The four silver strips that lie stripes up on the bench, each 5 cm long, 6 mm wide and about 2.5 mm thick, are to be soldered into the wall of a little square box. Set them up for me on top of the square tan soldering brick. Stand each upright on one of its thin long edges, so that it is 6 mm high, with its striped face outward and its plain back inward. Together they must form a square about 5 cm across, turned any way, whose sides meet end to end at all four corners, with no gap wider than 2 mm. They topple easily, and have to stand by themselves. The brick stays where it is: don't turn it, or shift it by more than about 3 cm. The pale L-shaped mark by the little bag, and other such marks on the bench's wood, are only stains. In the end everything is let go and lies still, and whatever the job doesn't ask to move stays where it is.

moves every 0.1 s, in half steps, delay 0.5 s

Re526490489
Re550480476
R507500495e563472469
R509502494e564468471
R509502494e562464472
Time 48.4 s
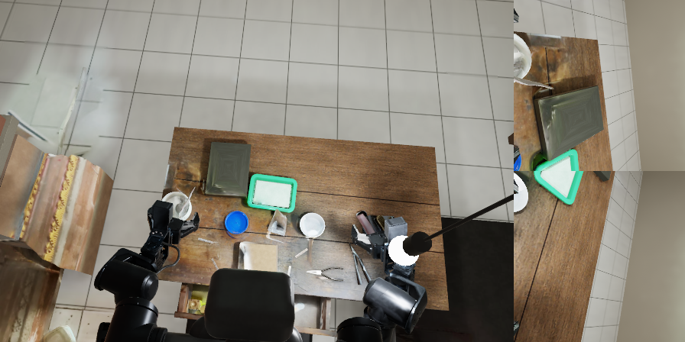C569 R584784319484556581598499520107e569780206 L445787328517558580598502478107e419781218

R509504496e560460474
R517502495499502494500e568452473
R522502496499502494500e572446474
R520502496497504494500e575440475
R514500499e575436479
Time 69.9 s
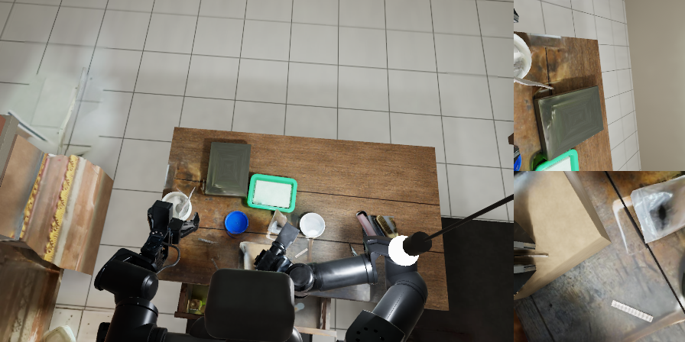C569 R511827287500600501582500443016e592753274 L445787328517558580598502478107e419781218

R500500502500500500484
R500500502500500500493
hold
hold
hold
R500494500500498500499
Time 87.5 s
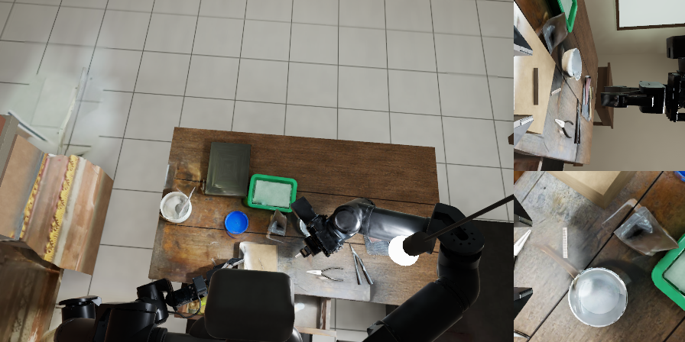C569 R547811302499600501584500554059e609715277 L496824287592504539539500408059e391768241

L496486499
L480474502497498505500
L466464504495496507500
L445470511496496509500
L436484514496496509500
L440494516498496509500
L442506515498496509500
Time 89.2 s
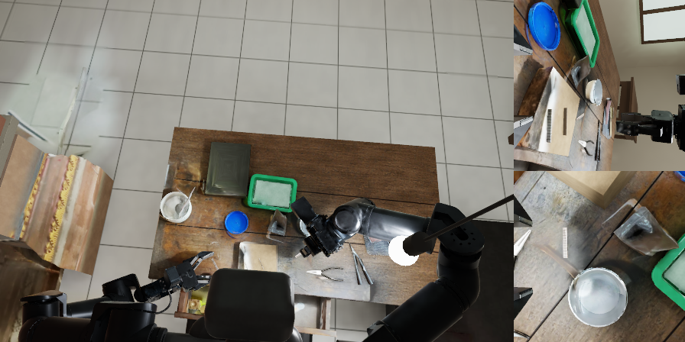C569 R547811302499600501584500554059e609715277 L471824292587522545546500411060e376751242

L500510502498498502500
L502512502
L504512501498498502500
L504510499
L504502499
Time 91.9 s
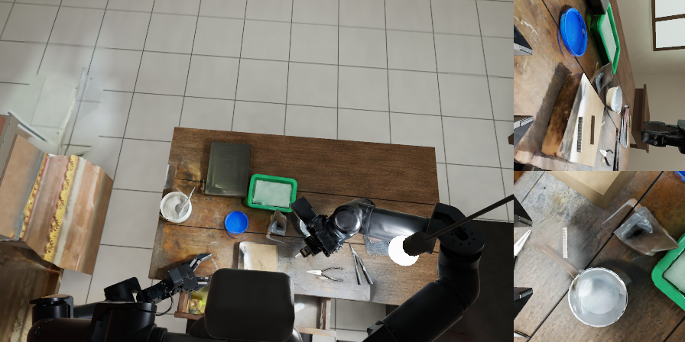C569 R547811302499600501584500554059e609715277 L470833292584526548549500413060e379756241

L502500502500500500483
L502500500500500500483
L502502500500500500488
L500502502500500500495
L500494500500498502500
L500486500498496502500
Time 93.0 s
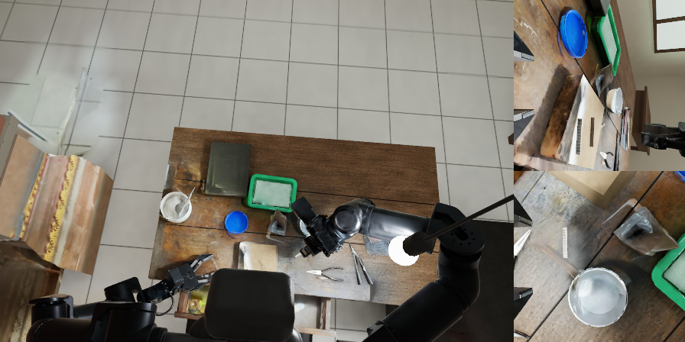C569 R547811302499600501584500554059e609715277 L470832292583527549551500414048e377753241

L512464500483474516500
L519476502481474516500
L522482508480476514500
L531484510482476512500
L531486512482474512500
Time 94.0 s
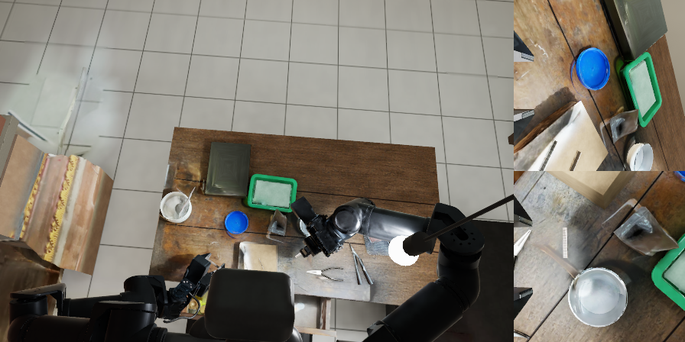C569 R547811302499600501584500554059e609715277 L471821293541567562583500445048e373746244

L542494518476472505500
L541494521476472505500
L541494521476472503500
L540494519476472501500
L538496515476474503500e520384732
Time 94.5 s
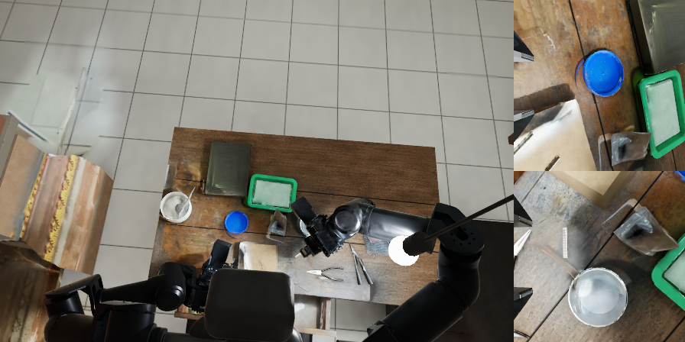C569 R547811302499600501584500554059e609715277 L480820294517585551595500469048e389764249

L516500521475472509500e528390696
L507504527474468511500e541416639
L512496532479472506500
L522494518477474498500
L518498509475472495500
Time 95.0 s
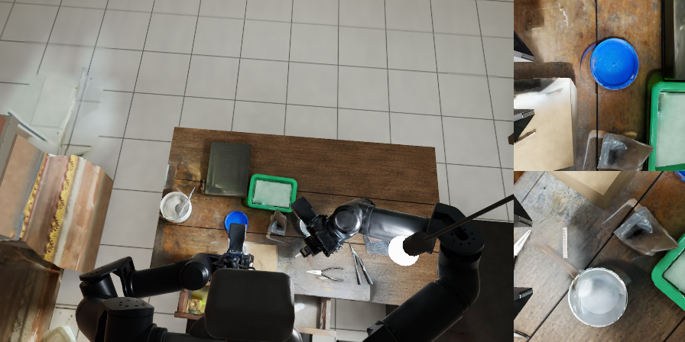C569 R547811302499600501584500554059e609715277 L492819295508595531600494492048e403769265

L518500507474472493500e514486520
L511510504478476494500e506480521
L504512509487484496500
L503514504489486496500
L502512502491488496500
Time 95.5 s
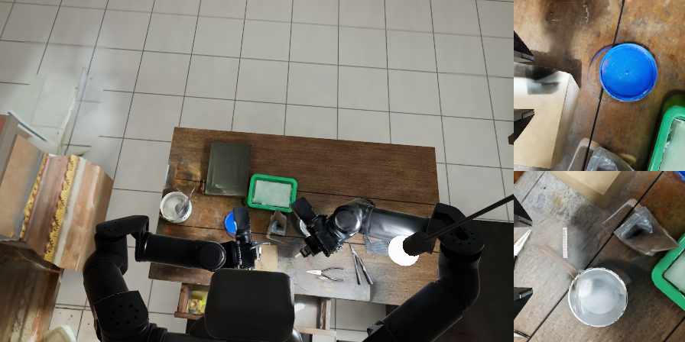C569 R547811302499600501584500554059e609715277 L494820299499600507598500519048e409757287

L502512500491490496500e499480516
L500512500493492497500e500472522
L494510509498494500500
L497508505496494499500
L498506502
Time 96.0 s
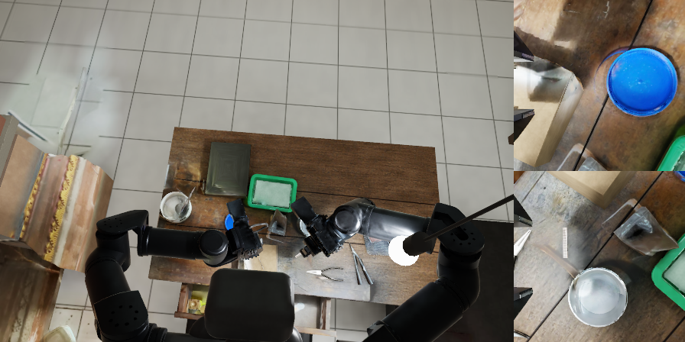C569 R547811302499600501584500554059e609715277 L496823299503600493594499534048e410756289

Le502490508
Le502490508
L499498504
hold
hold
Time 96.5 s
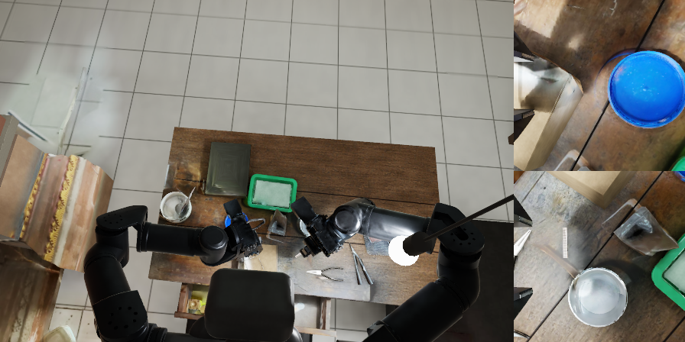C569 R547811302499600501584500554059e609715277 L496826299506599488592499539048e410753291

hold
L502500500
L504502499
L504506499
L504510499e509486515
L502510500e507482517
L498504502
L498504502
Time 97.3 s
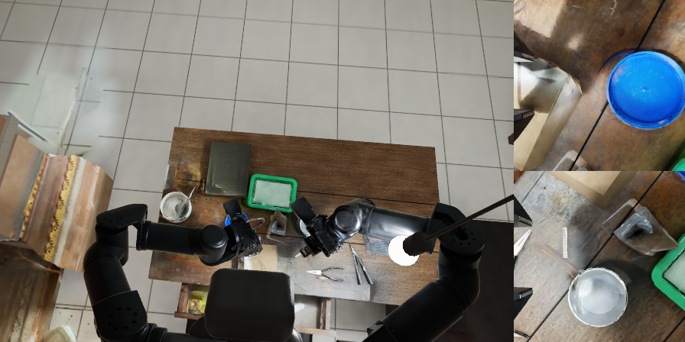C569 R547811302499600501584500554059e609715277 L496826299506599487592499540048e410752292

L500504500
L500504500
L502506498e507486513
L500500500
L500500500
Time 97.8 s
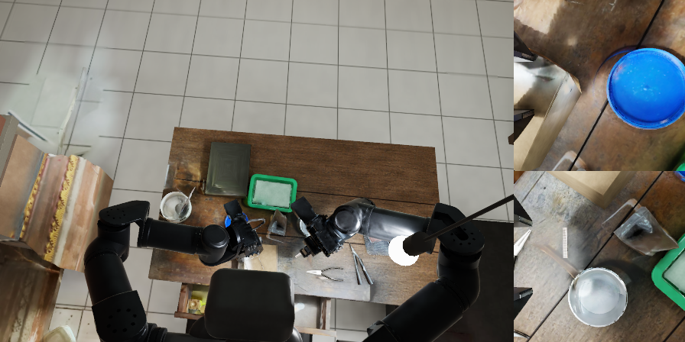C569 R547811302499600501584500554059e609715277 L497828299507599488592499540048e411750294

hold
hold
hold
Le497508493
L498500498
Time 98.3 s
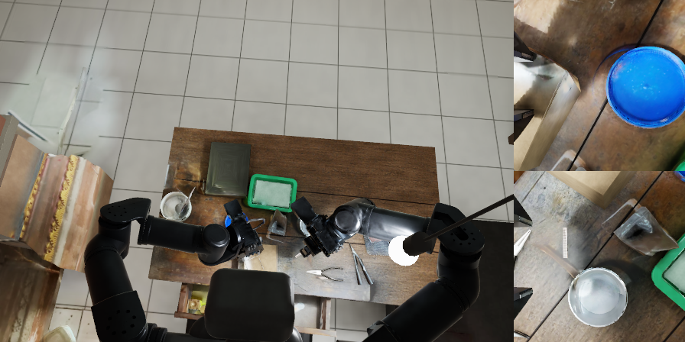C569 R547811302499600501584500554059e609715277 L497828299507599488592499540048e412748295

L497500496e499492504
L496500499e501490506
L496500501
hold
hold
R492508502 L498500500500500502514
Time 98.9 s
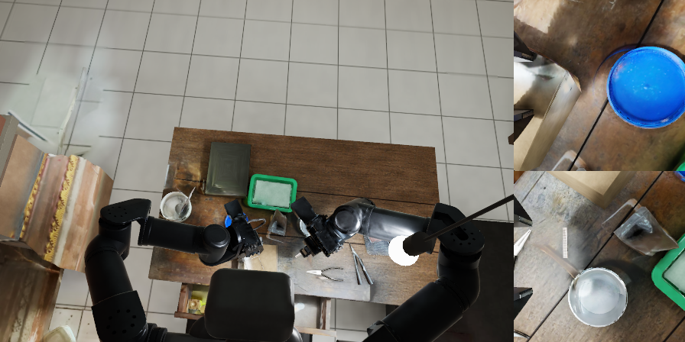C569 R547811302499600501584500554059e609715277 L497828298507599487592499540048e412749295

R484518503 L498500500500500502513
R471540506 L500492500500500500510
R462556505 L502484500
R473544499 L500486502
R483550495 L485472507
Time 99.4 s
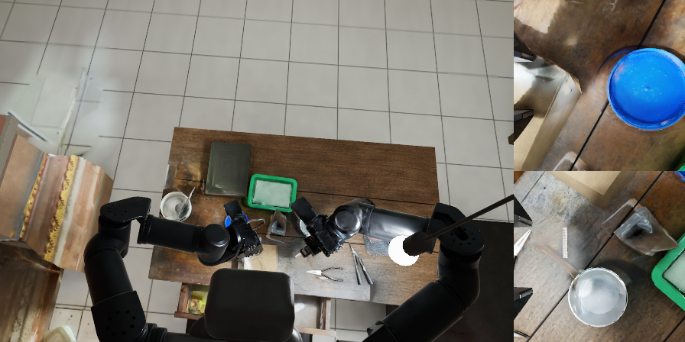C569 R546811302499600501584500554059e608715277 L496828299506599487592499540049e412747296

R486564501 L469454508
R487564494 L469452510
R493544493e486536501 L459462510
R499530494e493530497 L443466511
R499526494 L432466515
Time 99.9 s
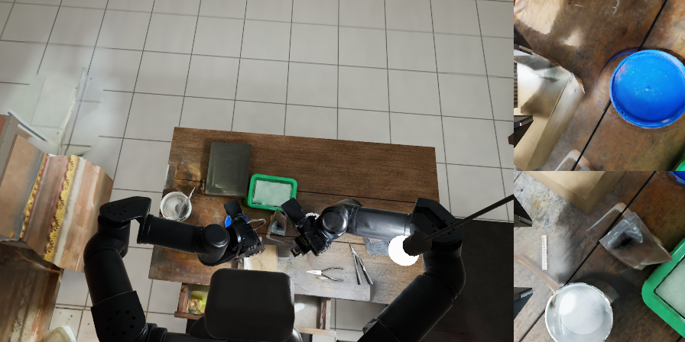C569 R540821305499600502584500554059e602721282 L495825298506599487592500540060e410746295

R499518496 L453476511
R498508498 L453478511
L441474509
L430470516
L451478511
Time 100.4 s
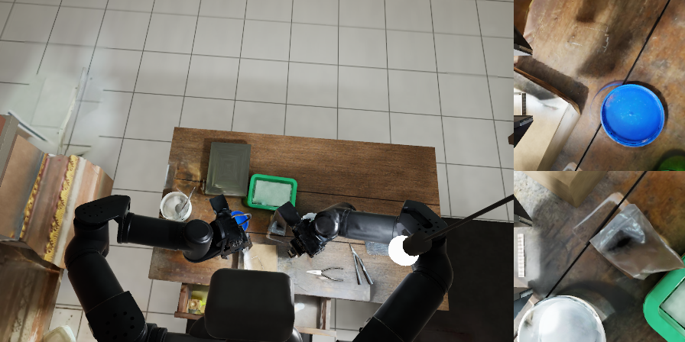C569 R539832304499600502584500554059e599728284 L483815300506599487592500540060e399739292

L453478511
L441474509
L430470516
L454478513
L455480511
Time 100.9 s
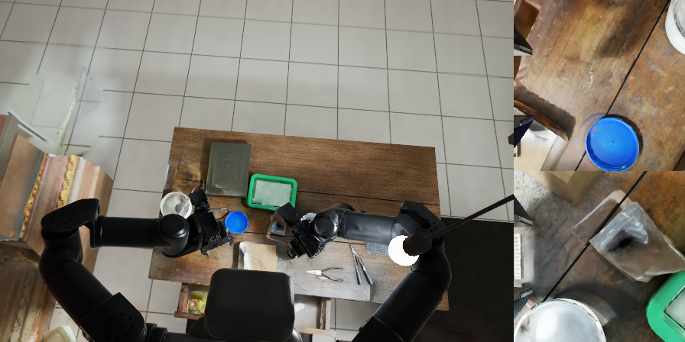C569 R538833304499600501584500554059e598729283 L471810301506599487592500540060e388733286

L451478507
L449478512
L460482512
L467486508
L479490506
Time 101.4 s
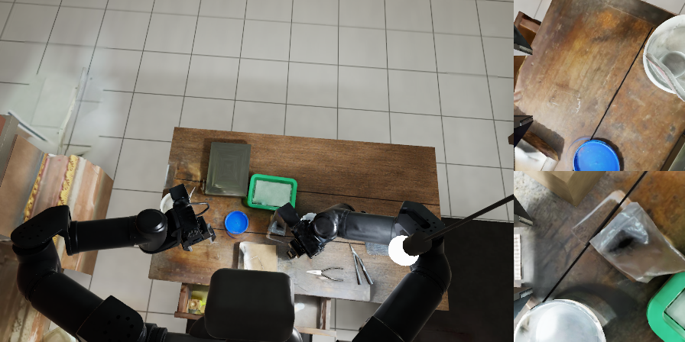C569 R538833304499600501584500554059e598729284 L457805303506599487592499539060e378726277

L483490505
L483490505
L483492507
L485494507
L487494505
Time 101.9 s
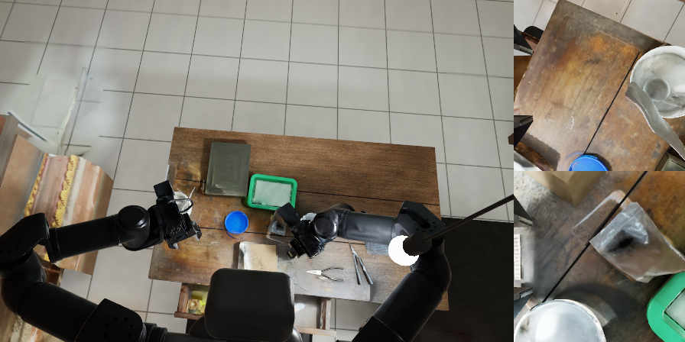C569 R538833304499600501584500554059e598729284 L448801304506599487592499540060e373722271

L487494505
L489494504
L489494506
L493494505
L495496505
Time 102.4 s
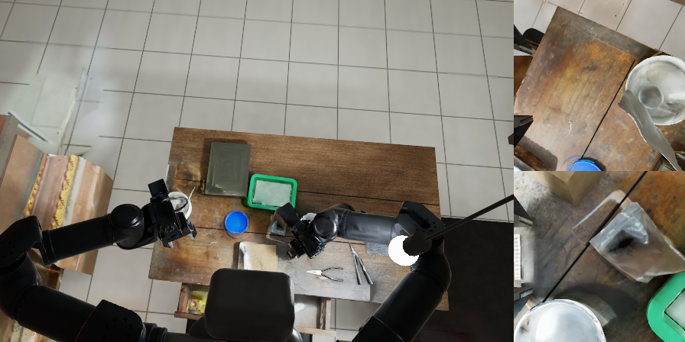C569 R538833304499600501584500554059e598729284 L445800305506599487592499540060e372721269

L496498503
hold
hold
hold
R500506498500498500500
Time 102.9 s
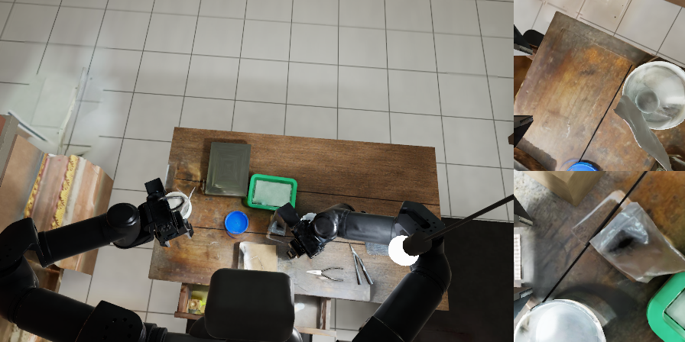C569 R538833304499600501584500554059e598729284 L443799305506599487592499540060e371720267

R500510498
R499508496
R499508496
R500510498500498498500
R502508498
R501508496
R502510498
R502508498
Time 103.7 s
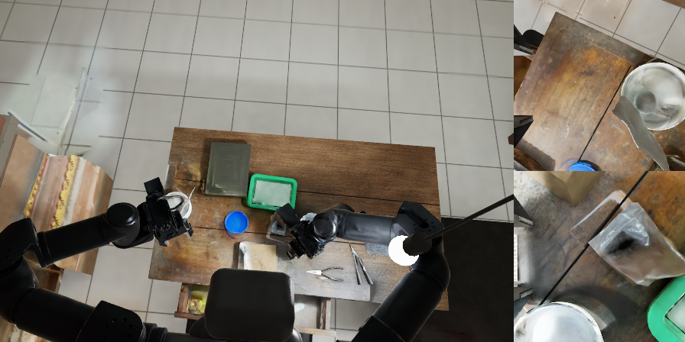C569 R538835304499600502584500555059e598730284 L443799305506599487592499540060e371720267

R502506498
R502504498
R502504498
R500506500
R500506498
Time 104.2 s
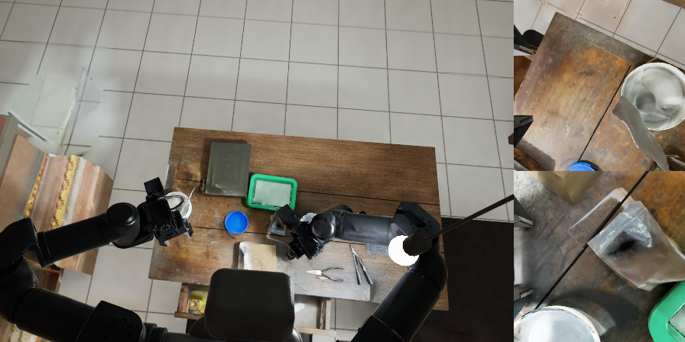C569 R538837304500600501583499555059e597730284 L443799305506599487592499540060e371720267

R502504498
R500500500
hold
R500498500
hold
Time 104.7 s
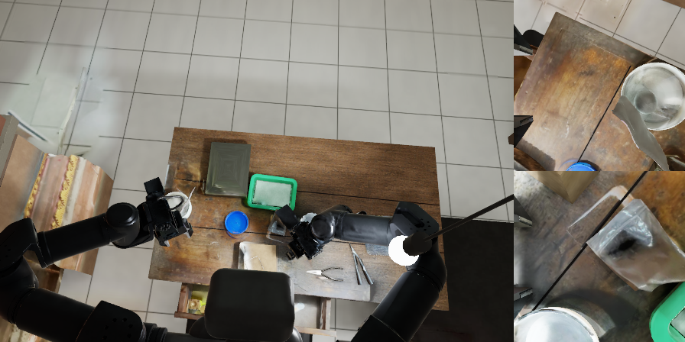C569 R538837304500600501583499555060e597731284 L443799305506599487592499540060e371720267

hold
R502498500500500500494
R504496497502500500494
R504496497502500500484
R502498500500500500487
R502500502500500500492
R502502502500500500495
R502492502502500502495
R502484502504500501495
R501462504514502510505
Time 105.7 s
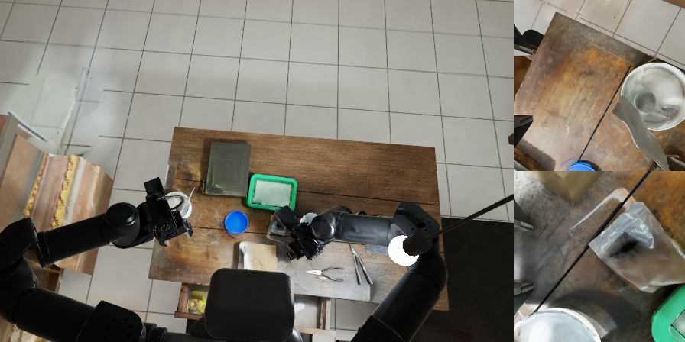C569 R538837303499600502583500556048e597731284 L443799305506599487592499540060e371720267

R497444505524504518500
R500440502530506521500
R500442500533506522500
R494454491533506522500
R489466486530506521500
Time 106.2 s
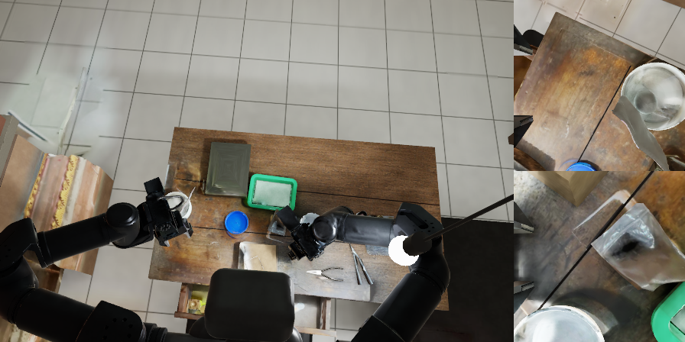C569 R538834303497600506583499556048e601729280 L443799305506599487592499540060e371720267

R476482472530506521500
R468492463530506521500e524536432
R457504447527504521500e511548443
R449506445528506521500
R443510438526506519500
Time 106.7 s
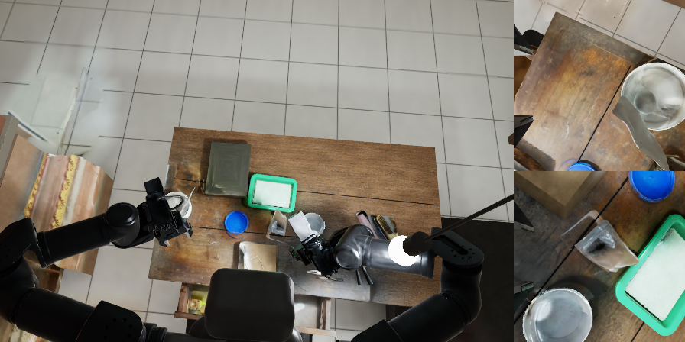C569 R536820305479591537586498552048e614728265 L443799305506599487592499540060e371720267

R438512432524504520500
R460514453512500512500
R460514453514500511500
R450502461529504515500
R459512455514502511500
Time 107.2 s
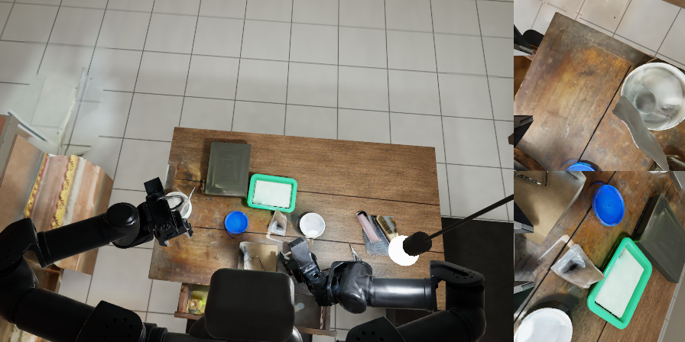C569 R525817299468569565588498547048e617737253 L443799305506599487592499540060e371720267

R463514458512502512500e471552477
R462502471525504514500e466556472
R467510468516502509500
R472508473516502509500
R476500480523504512500
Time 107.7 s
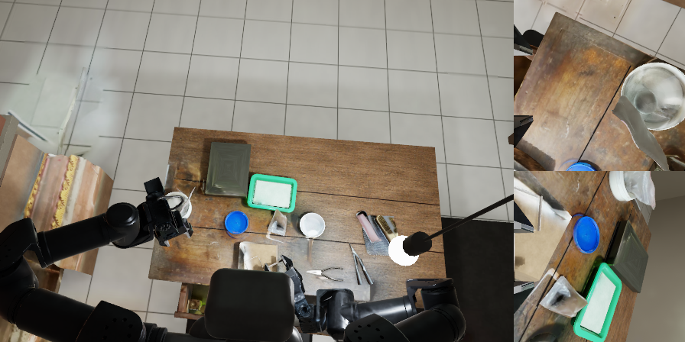C569 R514818289462551577589499545048e610751250 L443799305506599487592499540060e371720267

R475506478520504510500
R483512485520502510500
R488514492520502510500
R495518495518504509500e471532467
R495512495511502506500e481522465
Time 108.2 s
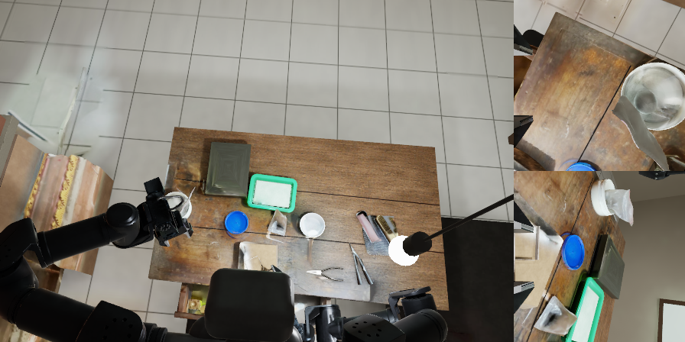C569 R507817284460531586591499542048e604761246 L443799305506599487592499540060e371720267

R501514494507502503500
R500512498507502503500
R500512500509502502500
R498510500509502504500
R500508500e492508479
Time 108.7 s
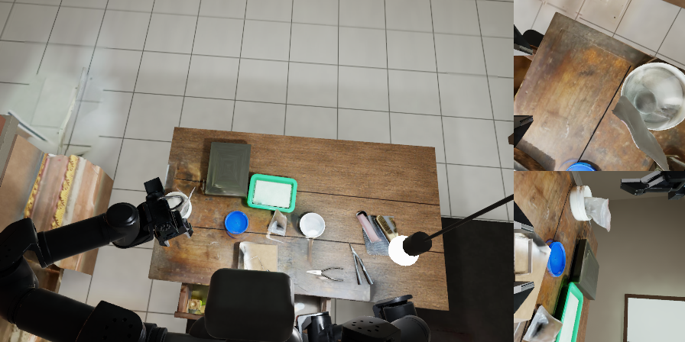C569 R504820282460510591592500540048e595770242 L443799305506599487592499540060e371720267

Re501504482
R504502499
hold
hold
hold
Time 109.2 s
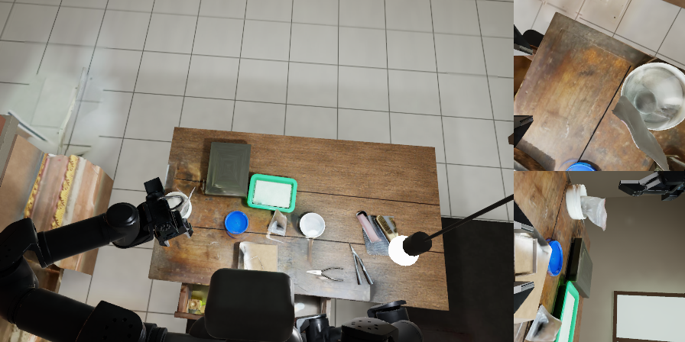C569 R503822282460503592592500540048e591773239 L443799305506599487592499540060e371720267

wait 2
R500502500
R498504502
R498506502
R498508502
R500508500e499504484
R498506500e501502482
R502506498
R502504500
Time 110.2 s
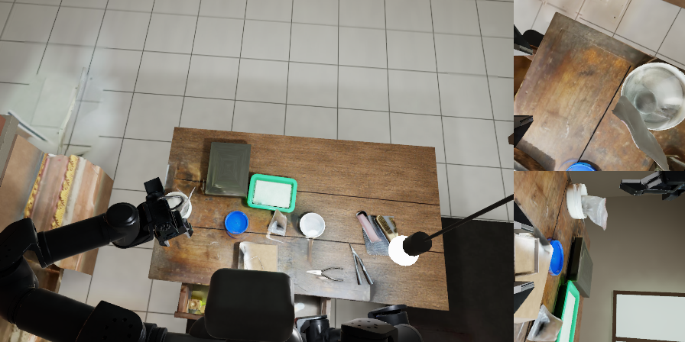C569 R504823282461503592592500539048e591773237 L443799305506599487592499540060e371720267

R500504500
hold
R498504500
R498504500
R498506500
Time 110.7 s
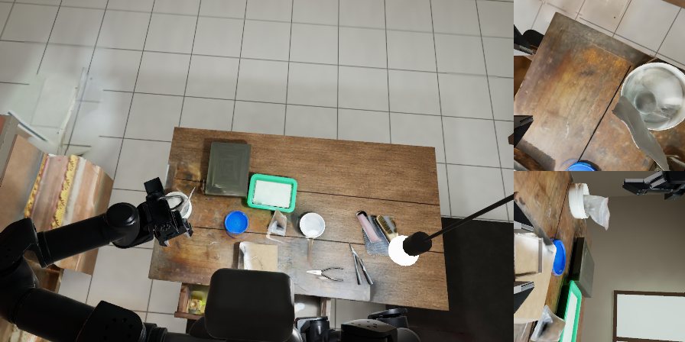C569 R504824282461504592592500539048e590774235 L443799305506599487592499540060e371720267

R500500500
hold
hold
hold
hold
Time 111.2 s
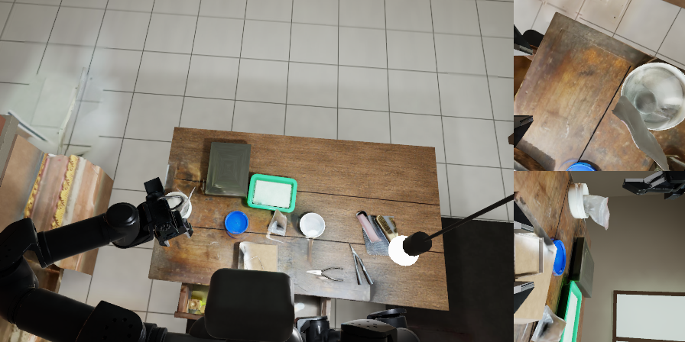C569 R503824282461503592592500539048e590774235 L443799305506599487592499540060e371720267

R496500501
R494500501
R495500505
R496500509
R496500511
R496500511
R496500511
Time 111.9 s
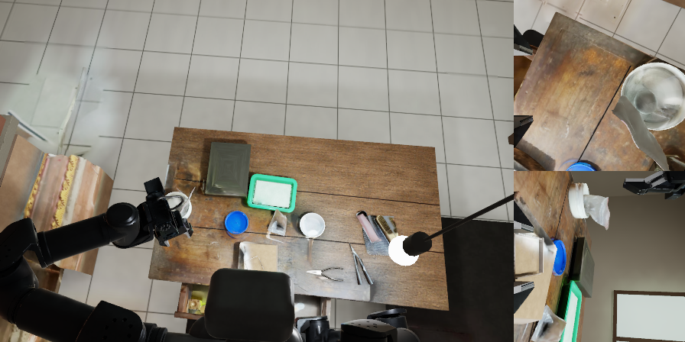C569 R503824282461503592592500539048e590774235 L443799305506599487592499540060e371720267

R496500511
R498500509
R499500504e500500492
Re502500491
hold
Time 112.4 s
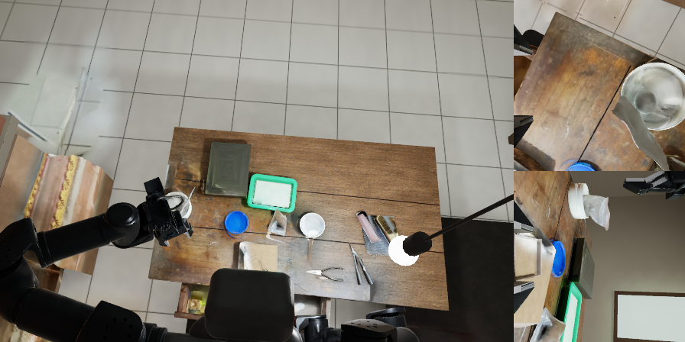C569 R502824284461504592592500539048e589775235 L443799305506599487592499540060e371720267

hold
hold
hold
R500500502498500500514
R500500500498500500512
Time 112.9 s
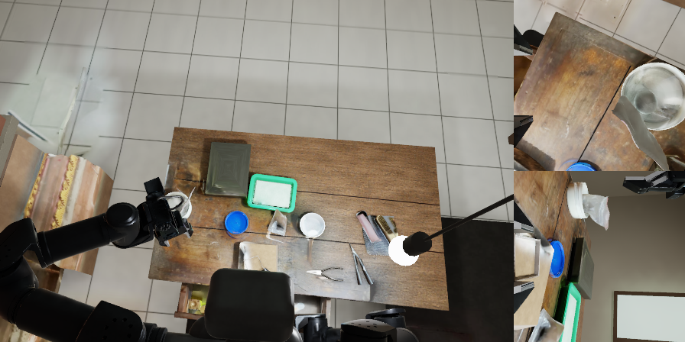C569 R502824285461503592592500539048e589775235 L443799305506599487592499540060e371720267

R500500500500500500509
hold
hold
hold
hold
R502488498
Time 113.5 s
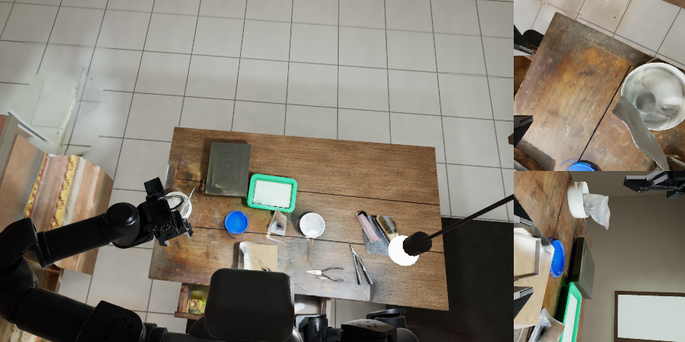C569 R502824285461504592592500539059e589774235 L443799305506599487592499540060e371720267

R503476493
R503442493
R503412495
R502414498500498502520
R502432500500500502520e534476487
R502464500500500500514e518488486
R502486500
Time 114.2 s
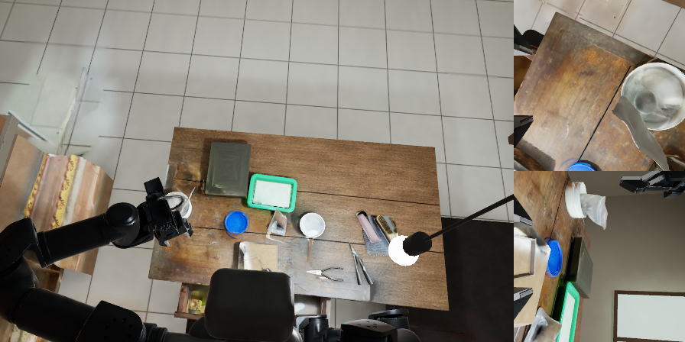C569 R502820284461504592592500539059e592773234 L443799305506599487592499540060e371720267

hold
hold
hold
hold
hold
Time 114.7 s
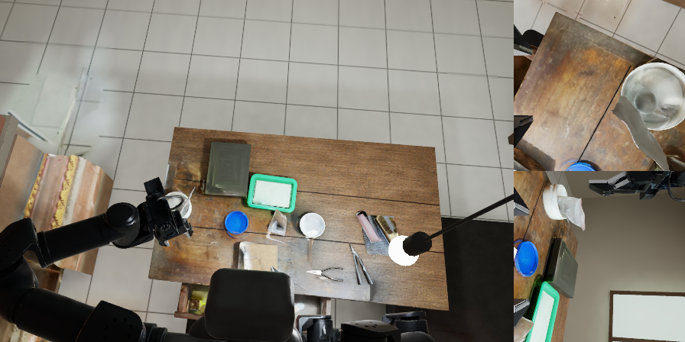C569 R502806284461504592592500539079e599768233 L443799305506599487592499540060e371720267

hold
hold
hold
hold
hold
